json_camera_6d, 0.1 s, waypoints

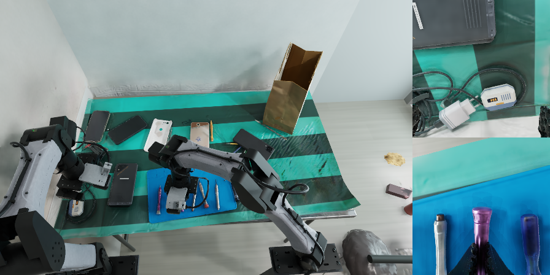R -79 213 865, 0 77 64, -99 -6 8, 9. L -364 144 778, 0 57 82, -12 81 -57, 93. Camera 864, 0 -56 -83
{"right": {"position": [-0.079, 0.213, 0.865], "rotation": [-0.107, 0.632, -0.767, -0.994, -0.065, 0.085], "gripper": 0.009}, "left": {"position": [-0.364, 0.144, 0.778], "rotation": [0.993, 0.099, -0.072, -0.122, 0.814, -0.568], "gripper": 0.093}}

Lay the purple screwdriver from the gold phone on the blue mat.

{"right": {"position": [-0.083, 0.221, 0.857], "rotation": [-0.086, 0.605, -0.791, -0.996, -0.075, 0.052], "gripper": 0.000}, "left": {"position": [-0.364, 0.144, 0.778], "rotation": [0.993, 0.098, -0.071, -0.121, 0.814, -0.569], "gripper": 0.094}}
